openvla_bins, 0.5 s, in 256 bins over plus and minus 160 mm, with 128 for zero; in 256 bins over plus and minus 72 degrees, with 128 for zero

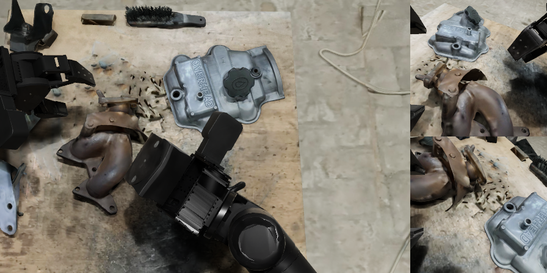R -87 48 879, -40 -20 90, 75 49 44, 63. L -227 -75 880, 65 15 75, -68 54 49, 87. Camera 972, 0 -28 -96

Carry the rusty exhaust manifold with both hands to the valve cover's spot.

84 156 132 124 121 128 152 136 124 154 146 121 173 210
